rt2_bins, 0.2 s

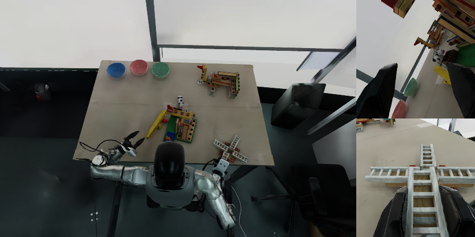R 163 -284 75, 86 -45 -25, -47 -88 -3, 31. L 234 184 164, 64 -75 16, -30 -44 -85, 53. Camera -180 -18 1139, 48 0 -88, 4 -100 2

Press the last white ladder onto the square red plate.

0 131 124 124 127 128 126 255 128 128 128 128 128 128 89
